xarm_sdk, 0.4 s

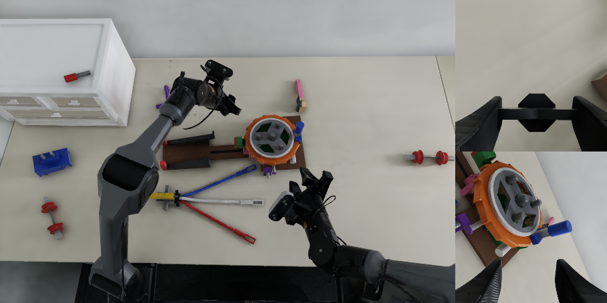R 240 -132 184, 87 15 -47, 49 -45 75, 41. L 497 64 121, 40 -29 -87, -53 -85 3, 53. Camera -11 4 989, 37 5 -93, 2 -100 -4
right.set_servo_cartesian([239.5, -131.7, 183.7, 122.4, -27.7, 83.3])
right.set_gripper_position(354)
left.set_servo_cartesian([497.1, 64.2, 121.4, 177.9, -29.5, -31.2])
left.set_gripper_position(459)

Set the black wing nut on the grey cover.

right.set_servo_cartesian([239.7, -132.0, 183.3, 122.5, -27.7, 83.3])
right.set_gripper_position(362)
left.set_servo_cartesian([473.9, 15.1, 164.0, 177.9, -28.1, -20.2])
left.set_gripper_position(108)
